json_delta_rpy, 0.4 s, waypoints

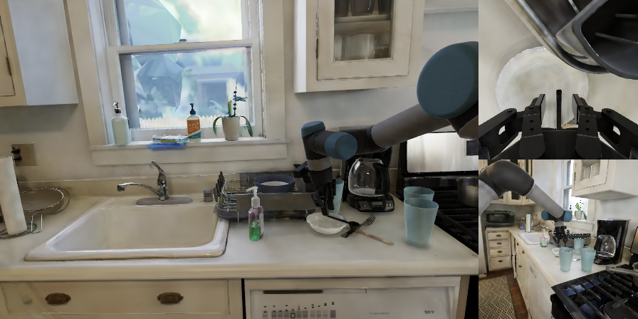R 737 -56 74, -4 -22 -97, 30 -93 20, 34. Camera 50 672 464, 85 -48 -21, -50 -87 -4

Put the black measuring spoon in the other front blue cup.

{"arm": {"position": {"x": -3.2, "y": -6.7, "z": -27.4}, "rotation": {"roll": 0.0, "pitch": 0.0, "yaw": 0.4}, "grip": 0.37}}
